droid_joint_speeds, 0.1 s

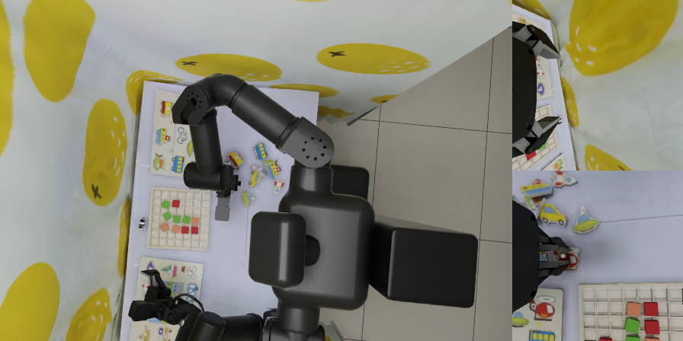R joints -88 -32 128 -123 -81 57 -19, 227 -136 22, -1 1 -100, 100 0 -1, 21. L joints -2 14 5 -142 28 83 9, 463 215 222, 81 -14 -57, -17 -99 1, 107. Camera 129 -119 1473, 0 -5 -100, -100 -10 0

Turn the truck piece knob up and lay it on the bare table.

[0.00, 0.00, 0.00, 0.00, 0.00, 0.00, 0.00, 0.76, 0.00, 0.00, 0.00, 0.00, 0.00, 0.00, 0.00, 0.00]
